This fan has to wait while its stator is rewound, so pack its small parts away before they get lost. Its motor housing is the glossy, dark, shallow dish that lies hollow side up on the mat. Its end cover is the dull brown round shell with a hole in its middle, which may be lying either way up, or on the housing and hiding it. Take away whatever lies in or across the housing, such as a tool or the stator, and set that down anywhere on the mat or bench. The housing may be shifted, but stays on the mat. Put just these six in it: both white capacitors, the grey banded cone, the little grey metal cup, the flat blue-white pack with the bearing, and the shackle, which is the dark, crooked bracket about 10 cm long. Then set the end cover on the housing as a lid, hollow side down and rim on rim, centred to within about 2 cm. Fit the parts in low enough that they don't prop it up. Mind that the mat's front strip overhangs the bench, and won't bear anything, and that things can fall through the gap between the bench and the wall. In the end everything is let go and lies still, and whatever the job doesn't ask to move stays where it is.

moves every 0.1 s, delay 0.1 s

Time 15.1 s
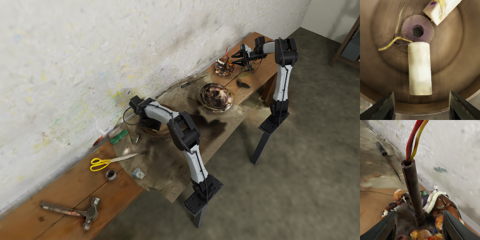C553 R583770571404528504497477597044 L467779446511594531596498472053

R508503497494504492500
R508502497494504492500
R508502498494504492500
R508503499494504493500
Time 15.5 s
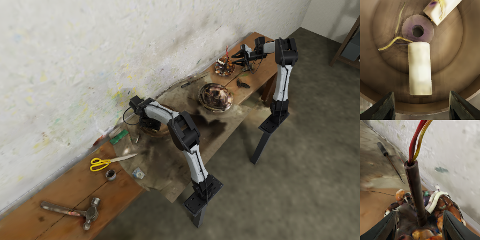C553 R583770570404528503497477597044 L467779446511594531596498472053

R506506499494503493500
R504509497494502494500
R502509496495502496500
R501506497496501498500
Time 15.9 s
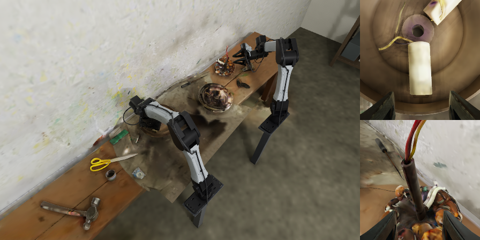C553 R585770570406533505498479598044 L467779446511594531596499472053

R500503498
R500502497
R500501498
hold
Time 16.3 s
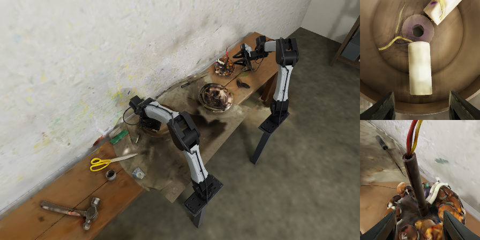C553 R585771570406535505498481598044 L467779446511594531596499472053

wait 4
R501501499500499499500 L500502503
R502501500500499498500 L501505506501499500500
R506501502501498494500 L503515513502498499500
R509500505502496489500 L504525519503497499500
